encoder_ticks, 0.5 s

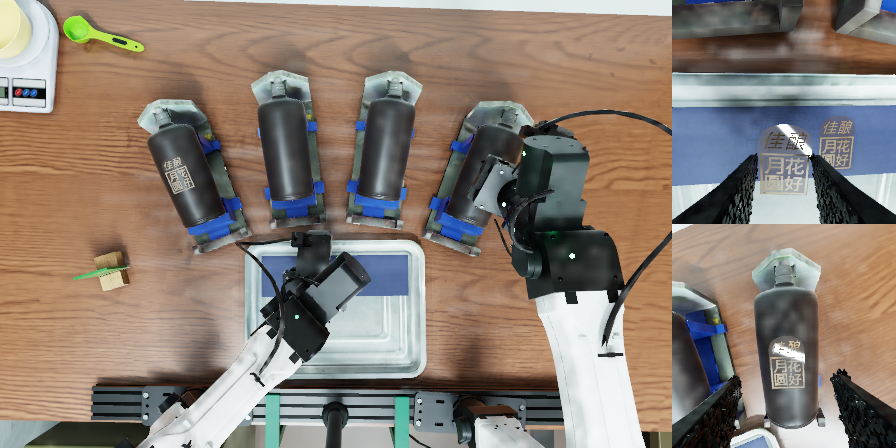R joints 6 94 81 -47 9 21, 410 -243 198, 49 -12 -86, -32 -95 -5, 58. L joints -47 96 54 -36 -7 -47, 243 29 51, 24 -7 -97, 3 -100 8, 35. Camera 301 6 851, 4 0 -100, 3 -100 0
2114,3120,2965,1512,2145,2289,58,1517,3139,2668,1644,1967,1518,35

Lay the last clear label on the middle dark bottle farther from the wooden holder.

2204,3069,2894,1495,2140,2337,59,1586,3138,2797,1534,1960,1577,32
